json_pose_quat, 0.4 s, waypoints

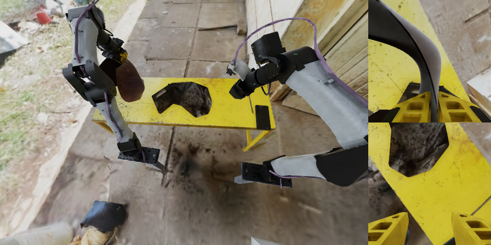R 287 -119 237, 32 40 -86, 85 -51 9, 45. L 417 435 240, 32 -5 -95, 87 -39 31, 5. Camera -116 -9 707, 42 15 -90, 17 -98 -8
{"right": {"position": [0.287, -0.119, 0.237], "rotation": [0.093, -0.833, -0.485, -0.249], "gripper": 0.045}, "left": {"position": [0.417, 0.435, 0.240], "rotation": [0.110, 0.825, 0.541, 0.123], "gripper": 0.005}}

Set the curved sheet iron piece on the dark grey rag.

{"left": {"position": [0.431, 0.276, 0.232], "rotation": [0.099, 0.830, 0.535, 0.126], "gripper": 0.000}}
